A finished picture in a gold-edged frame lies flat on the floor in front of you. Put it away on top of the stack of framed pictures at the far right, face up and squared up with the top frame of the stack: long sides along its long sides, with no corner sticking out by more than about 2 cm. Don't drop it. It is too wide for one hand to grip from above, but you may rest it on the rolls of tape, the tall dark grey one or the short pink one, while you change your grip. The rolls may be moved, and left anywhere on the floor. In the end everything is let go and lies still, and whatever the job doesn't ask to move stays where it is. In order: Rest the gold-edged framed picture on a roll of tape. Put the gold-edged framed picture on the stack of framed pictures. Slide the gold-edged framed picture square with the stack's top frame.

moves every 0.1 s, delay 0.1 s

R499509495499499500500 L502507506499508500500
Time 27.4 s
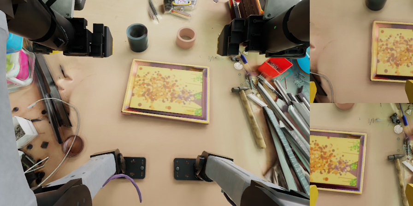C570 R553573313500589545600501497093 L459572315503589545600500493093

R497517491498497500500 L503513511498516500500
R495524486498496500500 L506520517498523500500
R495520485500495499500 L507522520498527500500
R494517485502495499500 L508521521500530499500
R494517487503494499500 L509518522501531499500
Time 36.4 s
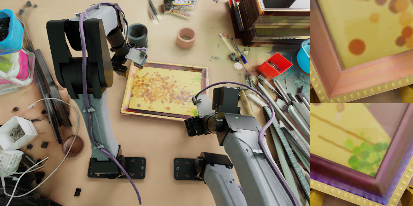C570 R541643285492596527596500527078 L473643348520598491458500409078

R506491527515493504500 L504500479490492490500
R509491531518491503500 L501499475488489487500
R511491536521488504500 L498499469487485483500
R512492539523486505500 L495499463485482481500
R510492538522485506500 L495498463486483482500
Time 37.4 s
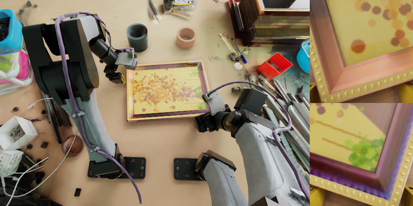C570 R548643292480589541592503538078 L470643340546588490477501403078

R498500494497503498500
R499501496497503500500
R499503496497503501500
R499503496497502501500
R499503496497502501500
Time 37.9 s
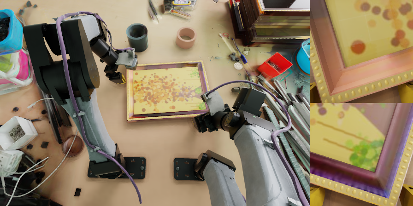C570 R548642291483589541592500538078 L470643340545589490477501403078

R498502499500501502500
R496501505506499504500
R495500508509498505500
R494500507508498506500
R494498507507498506500
R494497506506498505500
R494497506505498504500
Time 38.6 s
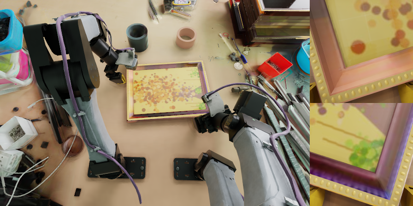C570 R548643291481588544592500538078 L470643340545589490477501403078

R494497506505498504500
R495497506504499504500
R495497506504499504500
R495497506504499504500
R495497506504499504500
R495497506504499504500
R495497506504499503500
R495497506504499503500
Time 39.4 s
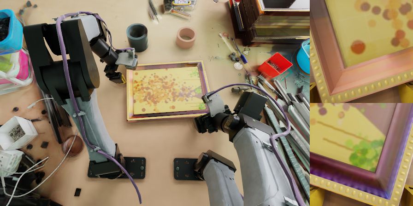C570 R548643292481587545592500539078 L470643340545589490477501403078

R496497505503499503500
R496497505503499503500
R496497504503499502500
R496497504503499502500
R496497504503499502500
R496497504503499502500
R496497505503499503500
R496497504502499503500
R497497504502499502500
